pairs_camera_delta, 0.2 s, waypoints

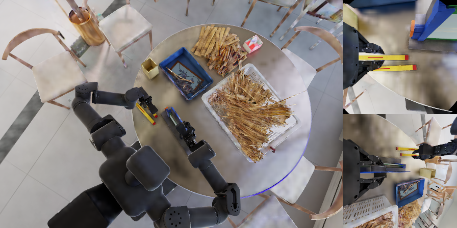R 83 73 1262, -17 -40 90, 83 -55 -9, 40. L -177 -70 1435, 0 20 98, -79 61 -13, 24. Camera 1450, 0 -20 -98

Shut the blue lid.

R: position x=-17 y=+13 z=+4 rotation rx=+2.3 ry=+3.9 rz=-1.4 grip=+1 | L: position x=+0 y=+0 z=+0 grip=+1
